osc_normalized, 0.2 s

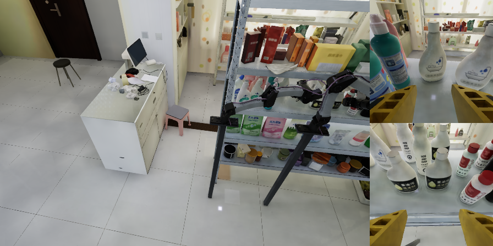R 135 -532 180, 86 -1 -51, -1 -100 1, 66. L 268 -199 162, 97 13 -20, 13 -99 2, 45. Camera -1119 448 1031, 72 10 -69, 14 -99 0

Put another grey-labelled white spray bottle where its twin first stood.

[0.000, 0.000, 0.000, 0.000, 0.000, 0.000, -0.42, 0.112, 0.079, -0.011, -0.088, -0.007, 0.074, 0.05]
